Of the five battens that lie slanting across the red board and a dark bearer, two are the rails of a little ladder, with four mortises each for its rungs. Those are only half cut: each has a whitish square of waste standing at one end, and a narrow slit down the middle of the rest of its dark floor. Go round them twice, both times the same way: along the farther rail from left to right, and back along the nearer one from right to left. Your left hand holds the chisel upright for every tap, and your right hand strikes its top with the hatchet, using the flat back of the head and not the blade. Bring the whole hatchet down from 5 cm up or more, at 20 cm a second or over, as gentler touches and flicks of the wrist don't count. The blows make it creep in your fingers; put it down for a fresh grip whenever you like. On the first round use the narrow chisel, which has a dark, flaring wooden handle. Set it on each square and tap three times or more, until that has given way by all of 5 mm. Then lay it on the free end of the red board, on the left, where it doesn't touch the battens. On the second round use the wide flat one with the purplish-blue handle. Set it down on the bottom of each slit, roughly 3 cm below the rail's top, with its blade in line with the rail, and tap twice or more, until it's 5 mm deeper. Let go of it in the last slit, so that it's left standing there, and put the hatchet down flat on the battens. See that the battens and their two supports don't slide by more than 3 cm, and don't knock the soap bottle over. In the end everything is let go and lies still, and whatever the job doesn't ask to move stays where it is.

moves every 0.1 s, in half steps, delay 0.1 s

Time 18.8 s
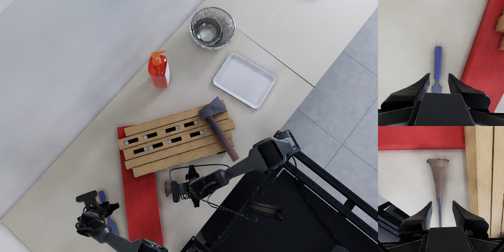C579 R503812249487599505489493599050 L413817225495599516593499538044

R509470557502526503507 L542480530497480495500
R509486542503518501500 L529488514498488497500
R510490537503516501500 L529492507496488498500
R510492532503514501500 L528494505496490498500
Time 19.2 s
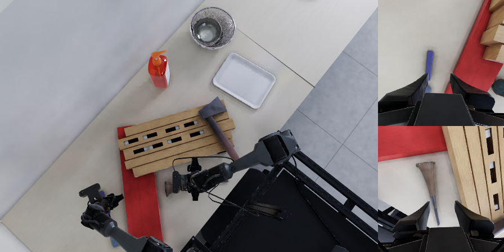C579 R504807256484599507501493600059 L418814231496599516589497546051

R510490532503514501500 L527494504496488498500
R507492532503512501500 L524494503496490498500
R507492529503510501500 L521494503496492498500
R508494526503510501500 L520494501496492498500
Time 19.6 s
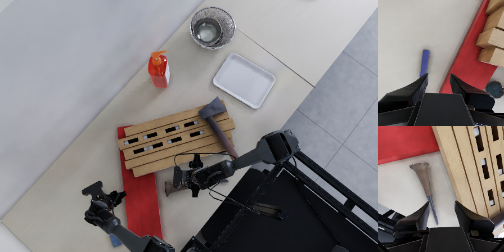C579 R504806259484598509508492599059 L421814233496599515586496550051

R508494526503510501500 L520494501496494498500
R508494526503510501500 L519494499496494498500
R507494522502508499500 L516494494497494499500
R506496516 L512496492
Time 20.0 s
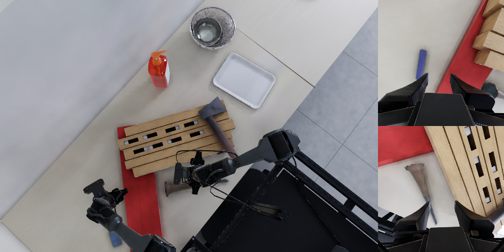C579 R505805262483598511512491599059 L423813235497599515585495553051

R507498510 L508496490
R506500508 L506496491
R504500507 L505496489
R504500507 L505496489
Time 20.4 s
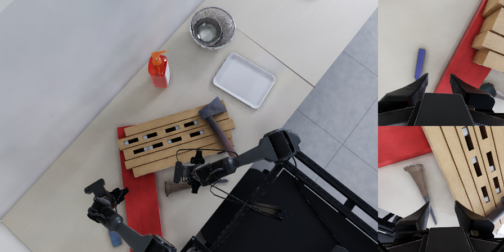C579 R505805263483598511513491599059 L424813235497599514584494554051

R503500505 L504496492
R502500503 L501498494
hold
hold
